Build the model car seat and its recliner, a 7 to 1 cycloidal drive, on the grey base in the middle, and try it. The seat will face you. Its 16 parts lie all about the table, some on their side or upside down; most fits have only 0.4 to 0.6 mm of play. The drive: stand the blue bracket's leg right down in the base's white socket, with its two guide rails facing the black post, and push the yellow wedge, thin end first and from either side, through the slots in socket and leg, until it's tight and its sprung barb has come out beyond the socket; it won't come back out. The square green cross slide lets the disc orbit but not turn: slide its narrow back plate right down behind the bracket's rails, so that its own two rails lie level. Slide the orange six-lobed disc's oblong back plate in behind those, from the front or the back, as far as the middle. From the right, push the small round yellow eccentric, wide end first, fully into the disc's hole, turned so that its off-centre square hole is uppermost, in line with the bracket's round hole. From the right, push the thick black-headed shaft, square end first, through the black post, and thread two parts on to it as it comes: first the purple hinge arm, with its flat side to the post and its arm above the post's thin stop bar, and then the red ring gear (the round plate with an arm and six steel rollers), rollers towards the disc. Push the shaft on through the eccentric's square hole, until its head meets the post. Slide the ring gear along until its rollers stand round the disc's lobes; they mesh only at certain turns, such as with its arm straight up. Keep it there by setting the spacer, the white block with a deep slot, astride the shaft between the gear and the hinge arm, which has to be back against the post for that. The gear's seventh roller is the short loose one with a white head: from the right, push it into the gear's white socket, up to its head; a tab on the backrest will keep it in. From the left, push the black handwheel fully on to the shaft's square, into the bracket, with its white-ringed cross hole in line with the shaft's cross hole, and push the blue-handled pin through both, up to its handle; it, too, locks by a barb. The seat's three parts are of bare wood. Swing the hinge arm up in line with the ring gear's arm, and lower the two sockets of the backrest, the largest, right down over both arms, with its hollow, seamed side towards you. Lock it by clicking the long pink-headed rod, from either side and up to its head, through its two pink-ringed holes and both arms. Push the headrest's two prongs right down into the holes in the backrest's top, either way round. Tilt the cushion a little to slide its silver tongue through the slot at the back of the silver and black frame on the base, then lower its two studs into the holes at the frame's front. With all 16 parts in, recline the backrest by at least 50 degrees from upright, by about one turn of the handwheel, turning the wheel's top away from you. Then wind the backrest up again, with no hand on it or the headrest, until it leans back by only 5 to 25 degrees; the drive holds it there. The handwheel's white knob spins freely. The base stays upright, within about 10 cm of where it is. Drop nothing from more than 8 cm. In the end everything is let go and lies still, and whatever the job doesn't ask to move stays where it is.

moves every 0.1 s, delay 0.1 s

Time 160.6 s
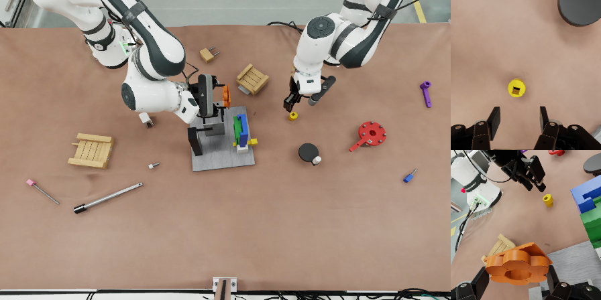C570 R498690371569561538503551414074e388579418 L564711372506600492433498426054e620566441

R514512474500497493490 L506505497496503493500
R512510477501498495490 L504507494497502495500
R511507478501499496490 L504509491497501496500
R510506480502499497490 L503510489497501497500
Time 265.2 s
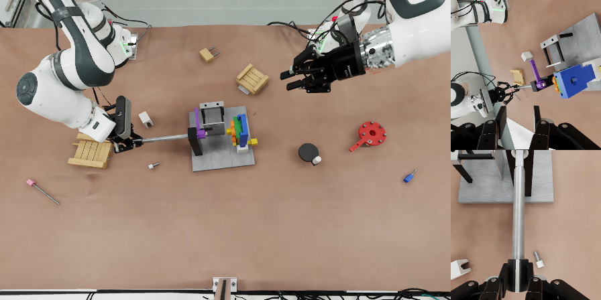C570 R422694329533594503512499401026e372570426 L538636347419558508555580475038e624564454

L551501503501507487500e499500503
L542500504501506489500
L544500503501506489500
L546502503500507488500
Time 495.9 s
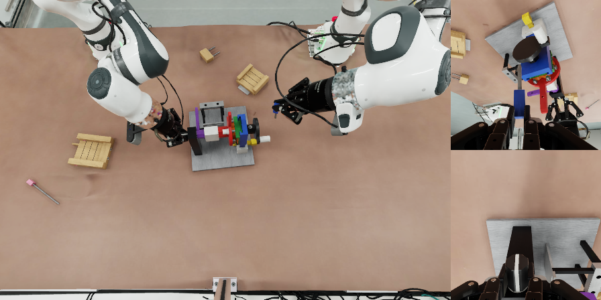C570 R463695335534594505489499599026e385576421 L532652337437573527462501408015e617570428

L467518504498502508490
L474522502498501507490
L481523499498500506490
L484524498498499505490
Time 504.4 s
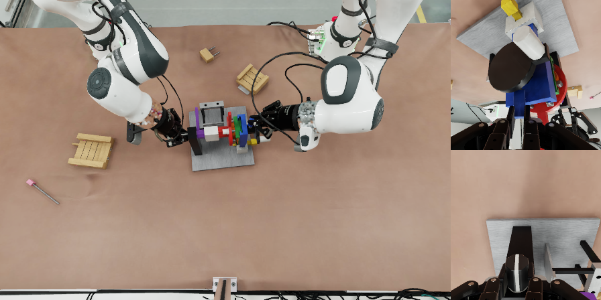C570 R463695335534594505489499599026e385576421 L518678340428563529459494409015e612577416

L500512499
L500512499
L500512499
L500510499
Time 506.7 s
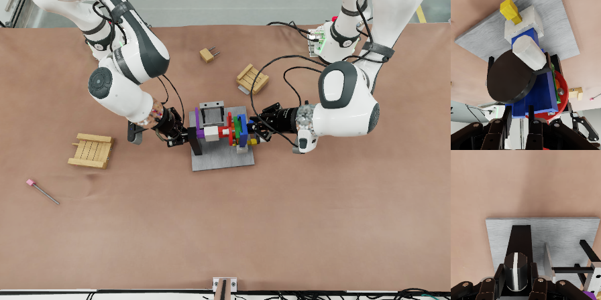C570 R463695335534594505488499599042e385576421 L517682340428563529459495409026e611578414

R497499497500501500507
R495498497
R493498496
R493499497
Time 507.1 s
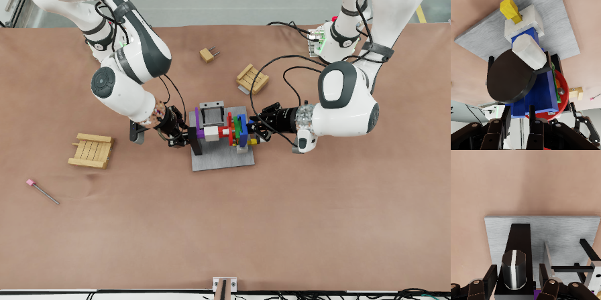C570 R464695335534594505488499599055e385576421 L517682340428563529459495409027e611578414

R493499498
R495499499
R497499501
R499499502
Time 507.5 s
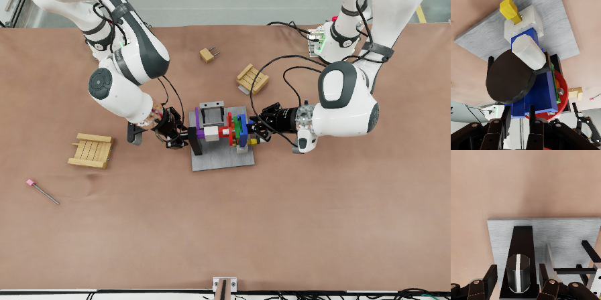C570 R463695334534594504489499599055e385576421 L517682340428563529459494409027e611578414

R495485502 L512493496
R490471502 L523486494499499500500
R489467502 L525484494
R477467504 L535479501
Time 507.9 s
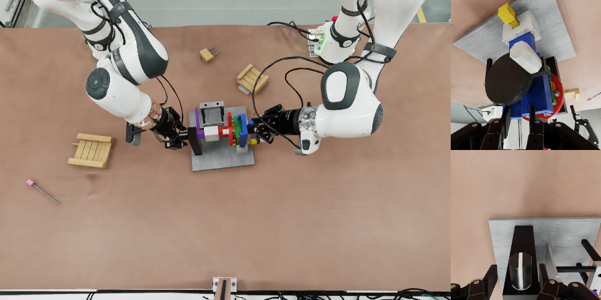C570 R462693333534594505489499599055e384575421 L519681337427563527461494408027e612578414

R467471507500501500500 L542476508
R458476510 L549475513
R463484512 L542480516
R460494516499500500489 L544482520500502497500
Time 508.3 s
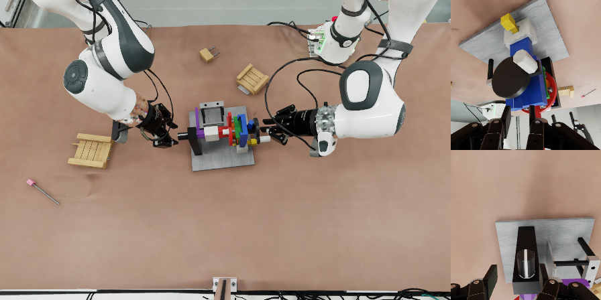C570 R456685331535594504492498600055e381573425 L529676334425561526462492408027e615576416

R457502519499500499489 L547484524500502497500
R452507520499500499490 L552484526500503497500
R460506517 L544487524501503497500
R460506516498500499500 L546487524501502497500
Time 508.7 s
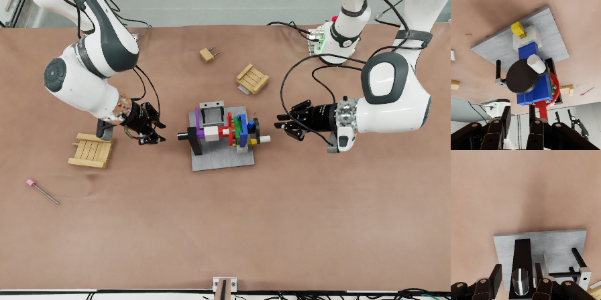C570 R444686334535594505494497600044e377570428 L540672336425561525463492408027e619572421

R459506515498501498500 L547486524501502496500
R455508516497501498500 L551485526501503496500
R462506514497501498500 L543487524501503497500
R461506515497501498500 L542487524500503497500
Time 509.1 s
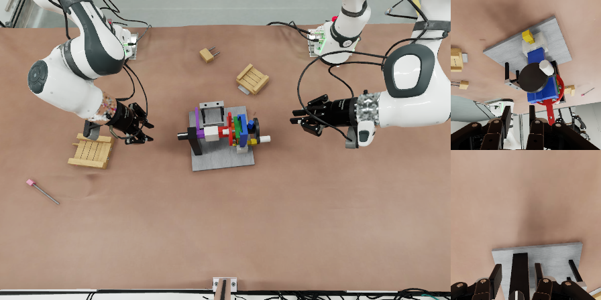C570 R433689335536593505496497600044e374569431 L551668338425561525463492408027e622570426

R460507516497501498500 L542488524500502497500
R455508516497501498500 L545488525501502497500
R464506515497500499500 L537490524501502497500
R462506515497500499500 L533491523501503497500
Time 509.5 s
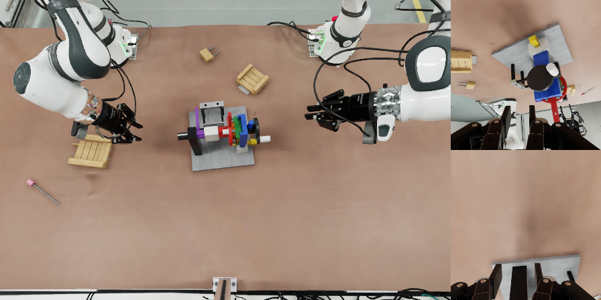C570 R422693337538592504498497600044e371568432 L561665339425561525463492408027e624568430

R461506515497501498500 L529492522501503497500
R456508515497501498500 L528493522501503497500
R465505514497501498500 L523495521501503497500
R464505514497501498500 L518496520501502497500
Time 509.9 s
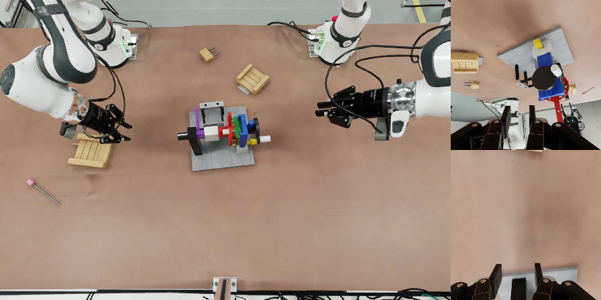C570 R411696339539592503501497600044e369567433 L568663341425561525462491408027e625568432

R463506515497501498500 L512497519501502497500
R458508516497501498500 L510498519501503496500
R466505514497500499500 L509498518501503496500
R465505515497501499500 L509499518502503497500
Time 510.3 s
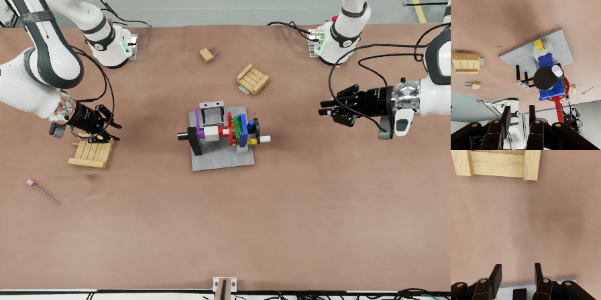C570 R400700340541591502503496600044e366567434 L570662341425562525462491408027e626567434

R464505515497501499500 L507498515501501498500
R459507516497501498500 L505498510
R468504514497501498500 L503499505
R466505514497501498500 L501500502
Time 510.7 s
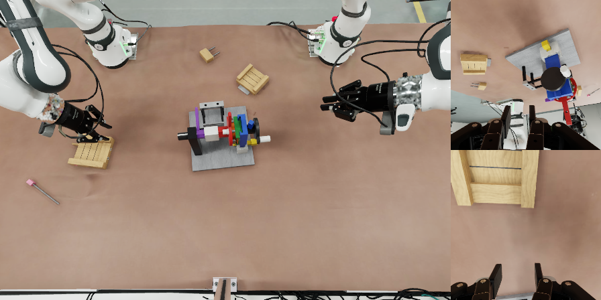C570 R388703342542591501506497600044e364567433 L572662345427563526461492408027e626567436

R465507515497501498500
R461509516498501498500 L498501498
R470507514 L499501497
R469509514 L499501497
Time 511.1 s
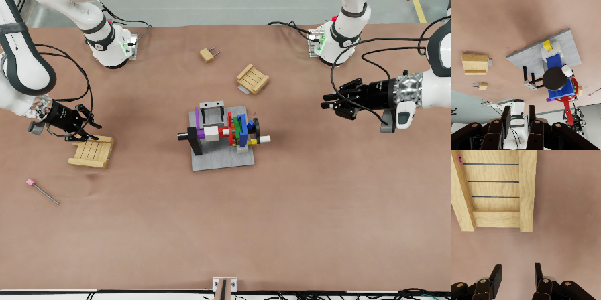C570 R377706343543590498509498600044e362567433 L572662346427563526460492409027e626566437

R467511513499500498500 L500501497
R463514514499500497500 L500501497
R470513512 L499501497
R472516512 L499501497
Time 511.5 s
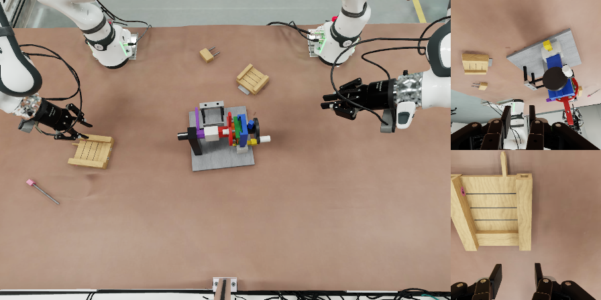C570 R367708346544590496511499599044e360567433 L572662346427563526461493408027e626566437

R477516510500499498500 L499501497
R480516508 L499501497
R481515507500500498500 L499501497
R484513505 L499501497
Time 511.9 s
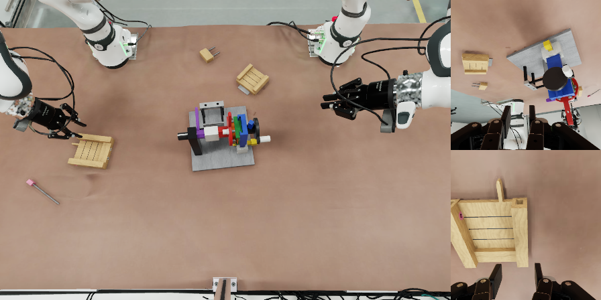C570 R359711348545589496512499599044e358568430 L572662346427563526461493408027e626566437

R489509503 L499501497
R496509501 L500501497
R501509499 L500501497
R503511499 L500500498
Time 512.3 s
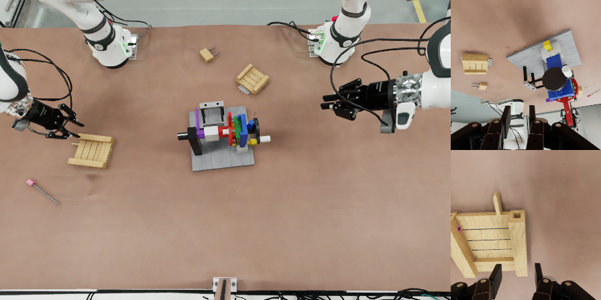C570 R356714349546589495514498599044e357569428 L572662346427563526461493408027e626566437

R504512499
R504513499
R504513499
R503511499
